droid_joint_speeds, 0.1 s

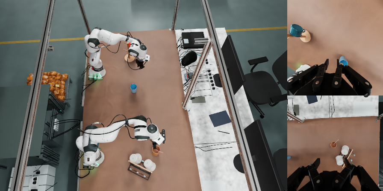R joints 0 -1 -1 -89 2 94 1, 572 -524 492, 11 2 -99, -2 -100 -2, 89. L joints -6 -2 -12 -115 0 106 -53, 488 367 305, -11 4 -99, 56 -82 -9, 34. Camera 449 -1000 2271, 3 46 -89, 100 -6 0

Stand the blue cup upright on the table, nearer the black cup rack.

[0.00, 0.00, 0.00, 0.00, 0.00, 0.00, 0.00, 0.00, -0.07, 0.09, -0.10, -0.19, -0.05, 0.31, -0.64, 0.62]
